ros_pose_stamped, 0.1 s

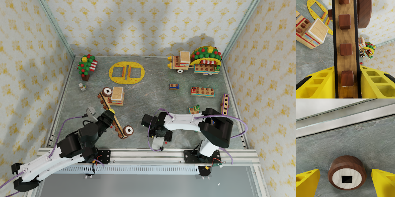R 107 -72 18, 0 -1 -100, 22 97 -2, 78. L 178 186 204, 90 -37 -25, 2 -51 86, 31. Camera -165 3 954, 49 -1 -87, 0 -100 1
right_pose: {position: {x: 0.1068, y: -0.0721, z: 0.0184}, orientation: {x: -0.113, y: -0.994, z: 0.007, w: 0.001}}
right_gripper: {position: 0.0779}
left_pose: {position: {x: 0.1781, y: 0.1865, z: 0.2042}, orientation: {x: 0.742, y: 0.269, z: 0.453, w: 0.414}}
left_gripper: {position: 0.0312}

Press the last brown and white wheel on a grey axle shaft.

right_pose: {position: {x: 0.1070, y: -0.0713, z: 0.0186}, orientation: {x: -0.114, y: -0.993, z: 0.006, w: 0.001}}
right_gripper: {position: 0.0375}
left_gripper: {position: 0.0000}
